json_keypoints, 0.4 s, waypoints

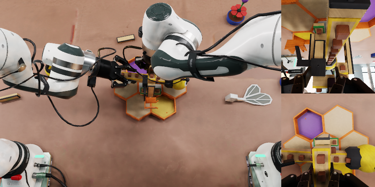R 337 -17 195, 1 1 -100, -5 -100 -1, 32. L 322 59 172, -2 -87 -50, 100 -4 3, 51. Camera -89 19 1042, 36 1 -93, 0 -100 -2
{"right": {"points": [336.5, -18.1, 314.5, 338.6, 9.2, 194.8, 336.1, -42.7, 194.2]}, "left": {"points": [323.8, 163.4, 232.2, 357.1, 58.0, 173.5, 286.5, 60.6, 171.3]}}

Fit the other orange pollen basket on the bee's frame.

{"right": {"points": [336.5, -18.1, 314.5, 337.8, -6.7, 194.7, 336.8, -26.7, 194.4]}, "left": {"points": [334.2, 247.3, 248.8, 370.9, 140.6, 185.9, 275.7, 152.3, 183.7]}}
